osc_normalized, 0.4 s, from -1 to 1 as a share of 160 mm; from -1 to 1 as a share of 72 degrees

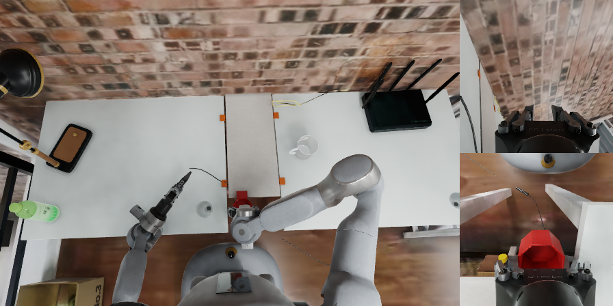R 309 -52 -15, 32 0 -95, 0 100 0, 74. L 418 148 143, 73 -63 27, -35 0 94, 31. Camera 168 5 1148, 31 -1 -95, -4 -100 0

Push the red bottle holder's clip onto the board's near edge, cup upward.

[-0.004, -0.003, -0.005, 0.004, 0.002, 0.000, -0.71, 0.000, 0.000, 0.000, 0.000, 0.000, 0.000, 0.36]
